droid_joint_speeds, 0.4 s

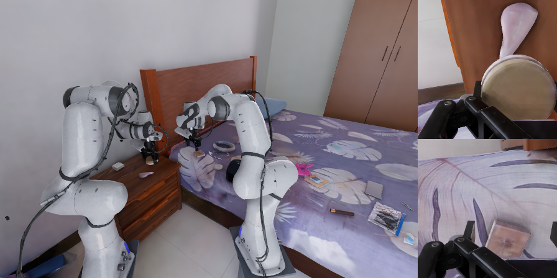R joints 14 38 5 -89 -6 129 74, 678 -84 113, 5 -1 -100, 80 60 3, 89. L joints -10 23 -1 -119 0 143 42, 587 187 93, 3 -1 -100, 81 58 2, 76. Camera -535 -9 794, 88 -14 -45, -16 -99 0

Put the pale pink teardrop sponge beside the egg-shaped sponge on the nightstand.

[-0.05, 0.25, -0.11, 0.31, 0.06, -0.11, 0.23, 0.00, -0.09, 0.42, 0.00, 0.38, 0.02, 0.04, -0.05, 0.60]
